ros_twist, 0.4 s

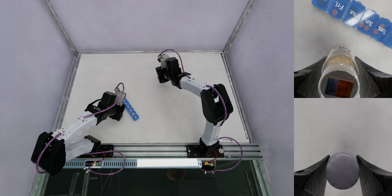R 451 -80 97, 71 38 -59, 48 -88 0, 48. L 213 190 44, 50 -28 -82, -48 -88 0, 48. Camera -180 -5 941, 49 2 -87, 0 -100 -2

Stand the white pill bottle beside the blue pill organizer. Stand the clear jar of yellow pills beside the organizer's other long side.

right_twist: {linear: {x: -0.126, y: 0.148, z: 0.000}, angular: {x: 0.01, y: 0.01, z: 0.37}}
right_gripper: {position: 0.036}
left_twist: {linear: {x: 0.000, y: -0.001, z: -0.030}, angular: {x: 0.00, y: 0.00, z: 0.00}}
left_gripper: {position: 0.036}
